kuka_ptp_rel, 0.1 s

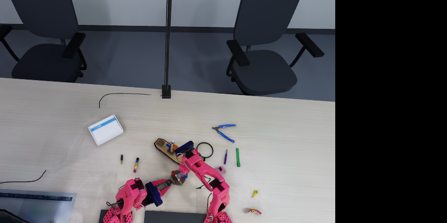R joints -37 16 4 73 -83, 176 -73 31, -4 -5 -100, -66 75 -1, 11. L joints 57 25 80 -80 93, 123 15 18, 51 -74 -43, -83 -56 0, 19. Camera -105 24 878, 57 0 -82, 4 -100 3

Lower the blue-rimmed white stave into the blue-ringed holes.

R: PTP_REL {A1 0.05, A2 0.01, A3 0.43, A4 -0.25, A5 0.05}
R: GRIP(10.2)
L: GRIP(0.0)
